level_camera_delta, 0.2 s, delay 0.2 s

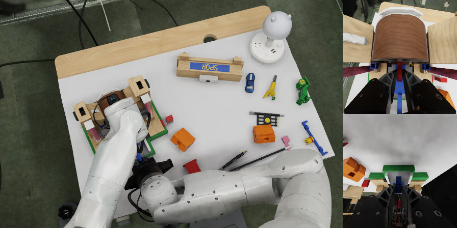R -91 1112 235, -28 77 57, -89 0 -45, 12. L -144 1100 339, -15 94 29, 89 1 45, 10. Camera 1230, 0 95 32, 100 0 0

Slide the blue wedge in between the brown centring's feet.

R500501499500500500488 L500500501502500500490
